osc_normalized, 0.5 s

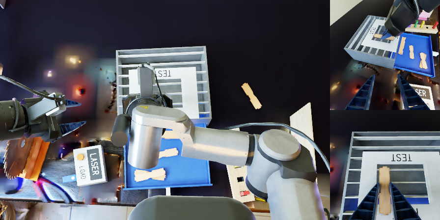R 434 53 124, 57 4 -82, 9 -100 1, 20. L 364 226 187, 28 -75 -60, -94 -34 0, 45. Camera 134 2 1142, 25 1 -97, 2 -100 0

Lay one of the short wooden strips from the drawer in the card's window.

[0.020, 0.014, -0.062, 0.010, 0.001, -0.021, 0.73, 0.000, 0.000, 0.000, 0.000, 0.000, 0.000, 0.10]
